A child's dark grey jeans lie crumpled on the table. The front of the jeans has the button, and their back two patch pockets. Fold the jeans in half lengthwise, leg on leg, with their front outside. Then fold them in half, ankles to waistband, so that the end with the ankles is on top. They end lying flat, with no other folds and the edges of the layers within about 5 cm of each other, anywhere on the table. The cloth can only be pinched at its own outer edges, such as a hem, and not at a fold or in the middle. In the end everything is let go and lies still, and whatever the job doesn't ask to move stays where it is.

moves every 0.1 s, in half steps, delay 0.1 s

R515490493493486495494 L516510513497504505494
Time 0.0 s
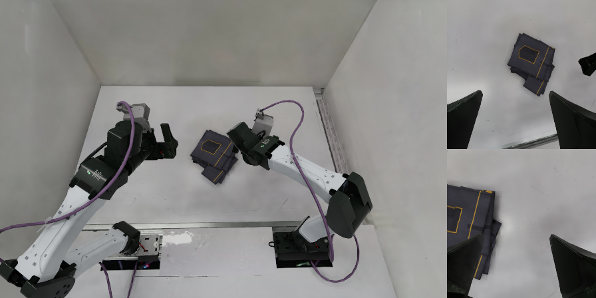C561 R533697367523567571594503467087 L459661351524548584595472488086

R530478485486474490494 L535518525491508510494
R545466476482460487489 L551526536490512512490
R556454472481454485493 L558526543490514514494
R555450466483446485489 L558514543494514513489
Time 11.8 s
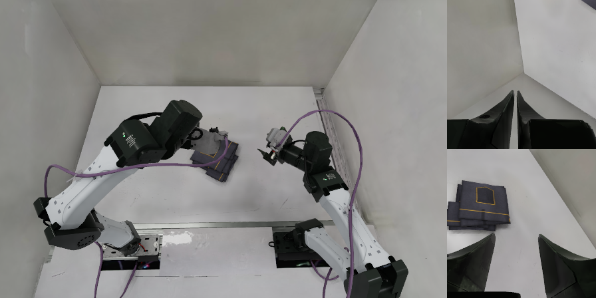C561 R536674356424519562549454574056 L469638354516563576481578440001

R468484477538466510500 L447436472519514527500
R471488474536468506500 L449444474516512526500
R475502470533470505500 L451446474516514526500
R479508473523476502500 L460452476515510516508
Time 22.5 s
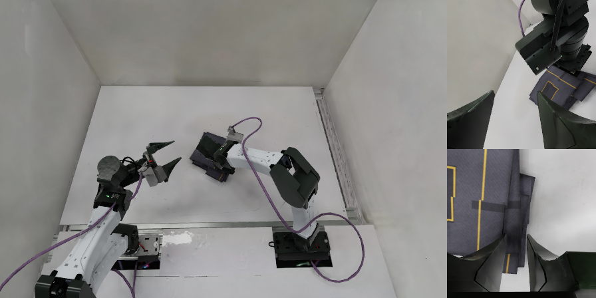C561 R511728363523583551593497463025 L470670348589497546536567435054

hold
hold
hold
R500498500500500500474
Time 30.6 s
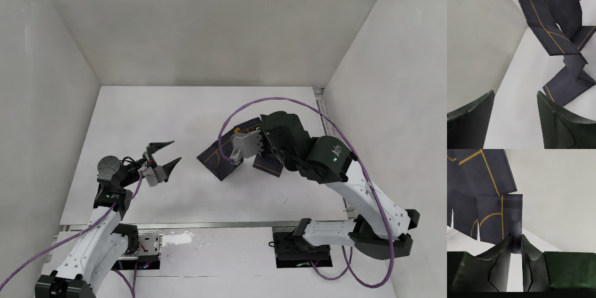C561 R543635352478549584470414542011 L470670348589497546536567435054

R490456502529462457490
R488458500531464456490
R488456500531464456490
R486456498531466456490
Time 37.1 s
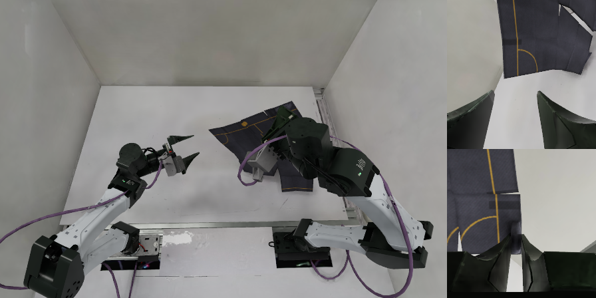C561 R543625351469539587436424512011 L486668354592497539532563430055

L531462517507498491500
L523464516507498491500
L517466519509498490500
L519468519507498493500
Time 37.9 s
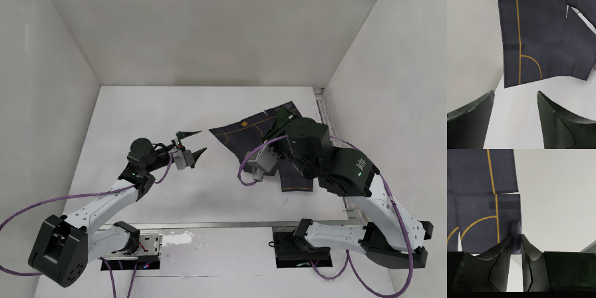C561 R543625351469539587436424512011 L491670358592497540533563429055

L516466511509500492500
L513464508509500492500
L509460505509500492500
L509462505509500492500
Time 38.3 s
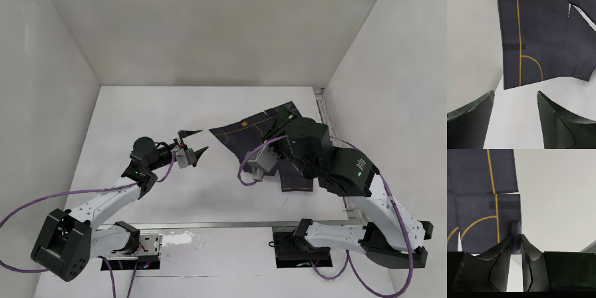C561 R543625351469539587436424512011 L492670359592497540533563430055

L509464505507500493500
L509464505507500493500
L507470503505500495500
L504480501
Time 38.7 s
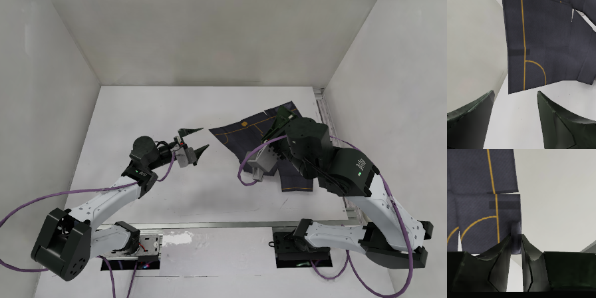C561 R543625351469539587436424512011 L493666360592493540534564432055

L502494500
hold
hold
hold
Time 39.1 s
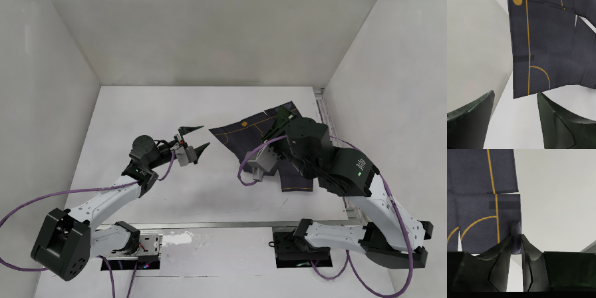C561 R543625351469539587436424512011 L493665360591493540535564432055

L514508512
L526512524
L529512526
L527510526502498502500
L520502523
L520494521508500501500
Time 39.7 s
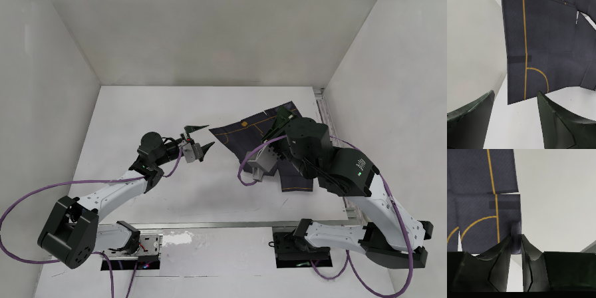C561 R543625351469539587436424512011 L498669364592495540534563430055

L513496518508500501500
L511498514508500501500
L510498512508500501500
L513498514508500501500
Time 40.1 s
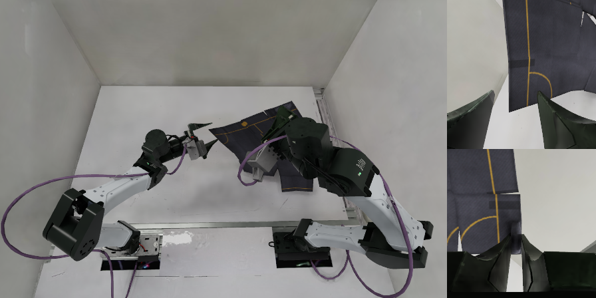C561 R543625351469539587436424512011 L500669366592494540534563430055

L513498514506500501500
L513500514506498501500
L508498511508498501500
L505498507508500501500
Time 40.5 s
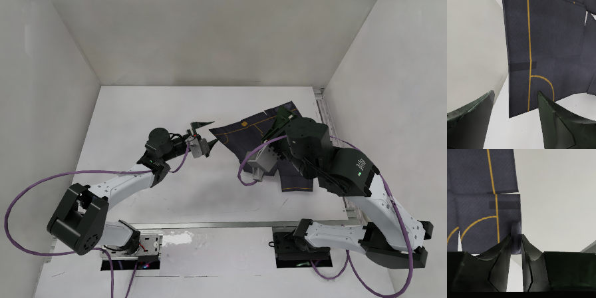C561 R543625351469539587436424512011 L502670368592494540534563430055

L501496504508500501500
L498494502506500501500
L498494502506500501500
L498496502506500501500
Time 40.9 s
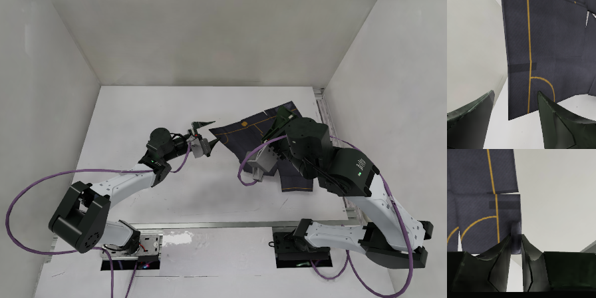C561 R543625351469539587437424512011 L502670368592494540534563431055

L500496502506500501500
hold
hold
hold
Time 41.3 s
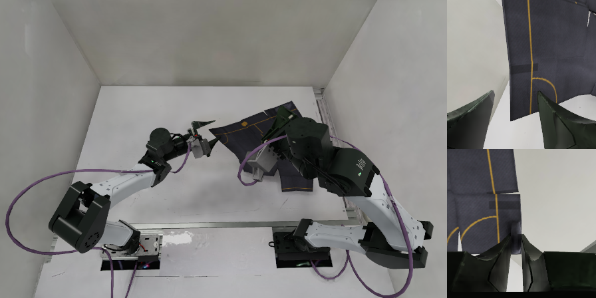C561 R543625351469539587437424512011 L502669368592493540534565432055

hold
hold
hold
L500500498498500500460
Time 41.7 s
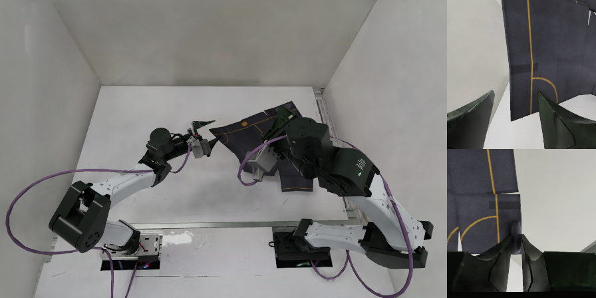C561 R543625351469539587437424512011 L502669368592493540534565432055

L500500498498500500460
L500500498498500500460
L500502500498500500483
L500502500498500500486
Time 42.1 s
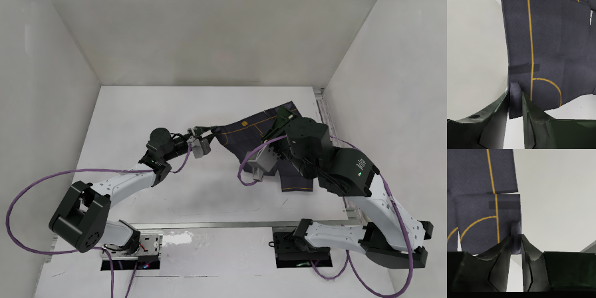C561 R543625351469539587437424512011 L502669368592493540534565433014

L500502498498500500487
L500502498498500500487
hold
hold
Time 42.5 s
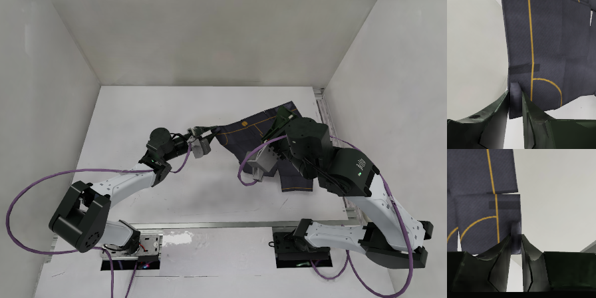C561 R543625351469539587437424512011 L502669368592493540534565433014

hold
hold
hold
hold
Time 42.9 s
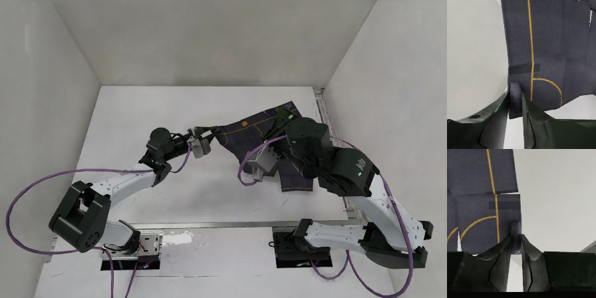C561 R543625351469539587437424512011 L502669368592494540534565432014

hold
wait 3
R502492500503504506490 L499478506509500503490
R506484501504508512490 L498460514517498503490
R509476503507512517490 L497440519525498506490
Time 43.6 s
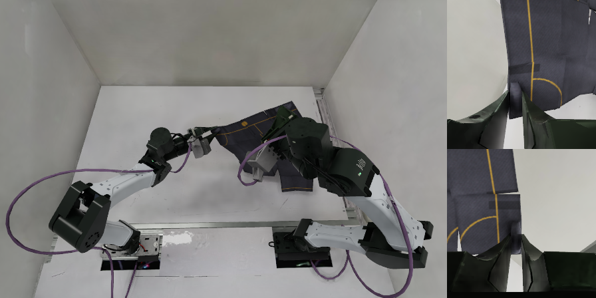C561 R543625351469539587437423512011 L503669369592494540534566432014

R513470506510516521490 L499428520532500507490
R513468506512518522490 L497430521534498510490
R513468508512518524490 L494432523534498510490
R513466508512518524490 L494436523535498512490
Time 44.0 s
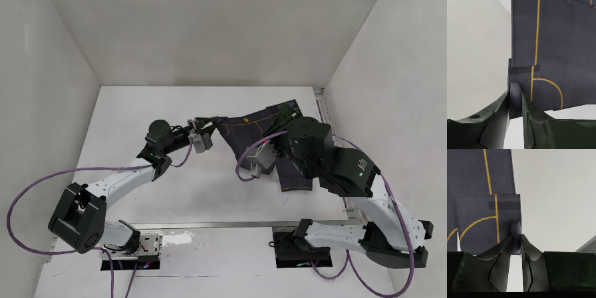C561 R544622352471533590445418513011 L503657372591490540533575443014

R513468508512518524490 L494438523535498512490
R515468506512518524490 L494438525535498512490
R515466506512518524490 L494442525533498513490
R517468505512518524490 L494446527531498513490
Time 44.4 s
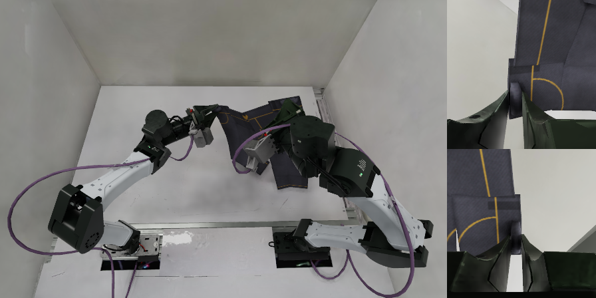C561 R545618353474526593454412512011 L503646375591487539531584456014

R517468505512518524490 L495450531531498515490
R517466505512518524490 L497456533529498515490
R517468503512518524490 L498460535529498515490
R515468504512518524490 L500462535529498515490
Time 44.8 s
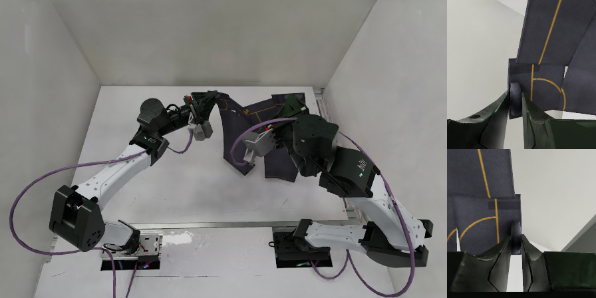C561 R546615353478520596463408511011 L502634377592484537528591470014

R515468504512518524490 L500460535529496515490
R515468506512518524490 L500458535529496515490
R515470506512520524490 L500456535529496513490
R515470506512518524490 L500456535529496513490
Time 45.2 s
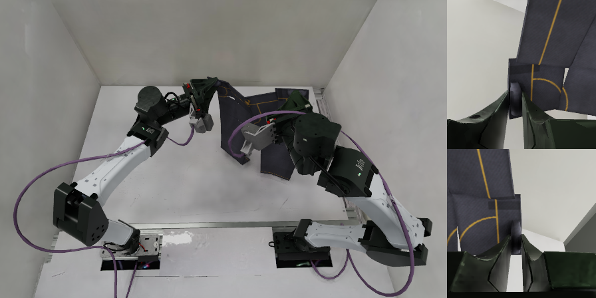C561 R547611354483513598473404508011 L502624381592483536525596484014

R513470504512518524490 L502458536529496513490
R513470504512518524490 L504458536529498515490
R513470504511518527490 L504458536529498515490
R511478504508514521490 L501478528520498513490
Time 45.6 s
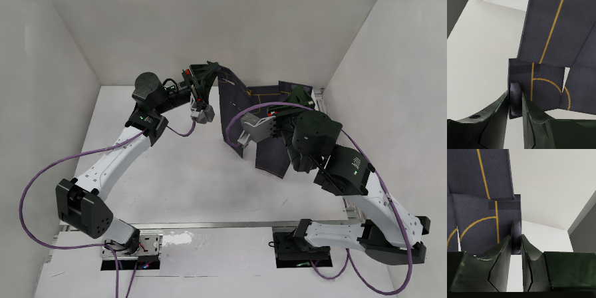C561 R548607355490507599484401505011 L502613384592481534521598500014

R511480502507514519490 L500484526518496511490
R509482503507512517490 L502490526516496511490
R509482503507512515490 L503484530516496511490
R507486503506508513490 L502490526513498508490
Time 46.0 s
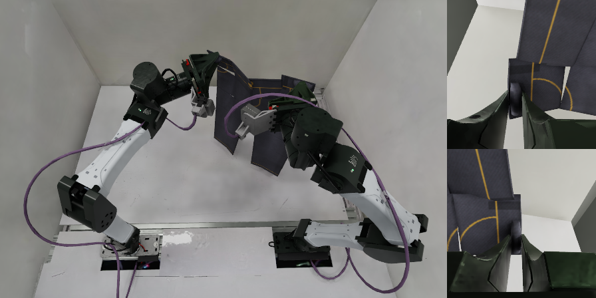C561 R549605356494503600491400503011 L503607386592480533518598508014

R506488501506508511490 L500496524512498508490
R506490501504508510490 L502502524510498509490
R506492501504508510490 L502500524510498509490
R505494503504508510490 L500498524509498507490
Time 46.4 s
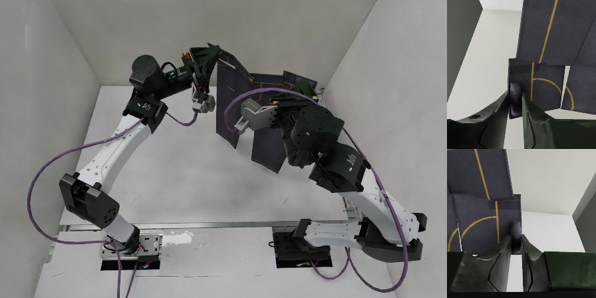C561 R549603356496501600494400501011 L503605386593481532516598512014

R502494502504506510490 L500498522509498507490
R504494501504506510490 L500498524509496507490
R502496502503506508490 L500502524507496507490
R502498502503504506490 L500508522505498505490
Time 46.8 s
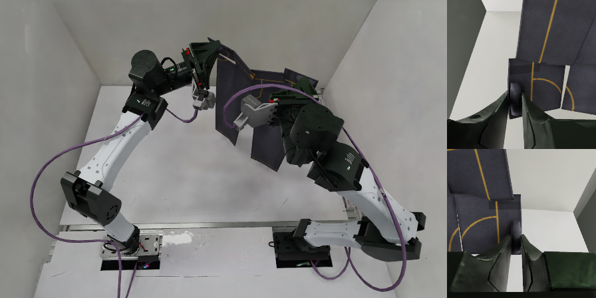C561 R549603356498500600497400500011 L503602387593480532515598516014

L499514520503498506490
L499516520
L499516520
R502504502 L499514520
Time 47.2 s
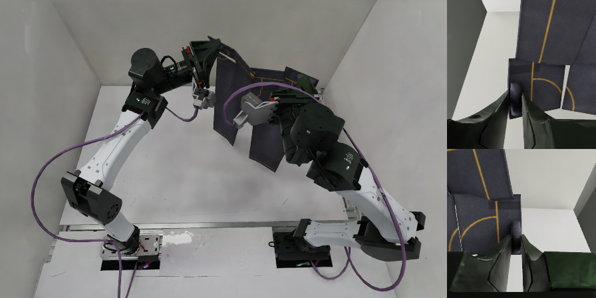C561 R549602356498498600499400498011 L503602387593481531514598517014

R500504502 L499514518
R500506500 L500510512
R498506500 L500504502
R498506500 L500496498
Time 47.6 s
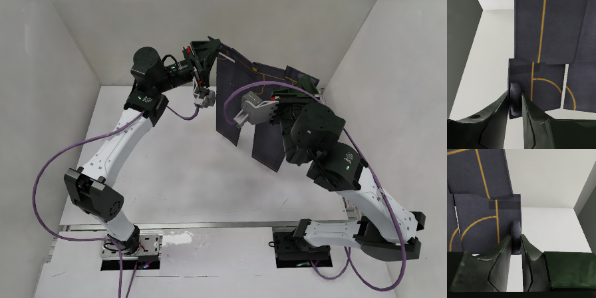C561 R549602356499498600499400498011 L503605390593483532512598517014

R498506502 L499494496
R498504500 L499494496
L499496496
L499496496
